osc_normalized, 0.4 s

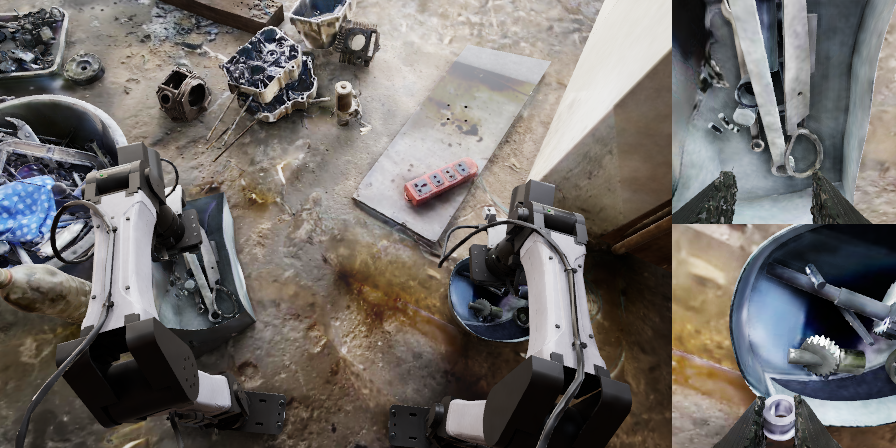R 272 -259 126, -2 0 -100, 0 -100 0, 15. L 269 312 153, -2 1 -100, 37 -93 -2, 37. Camera 48 15 865, 39 2 -92, 8 -100 1

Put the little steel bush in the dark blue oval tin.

[0.007, -0.021, -0.132, -0.007, -0.007, 0.002, 1.00, 0.001, 0.000, -0.003, 0.000, 0.000, 0.000, 0.23]
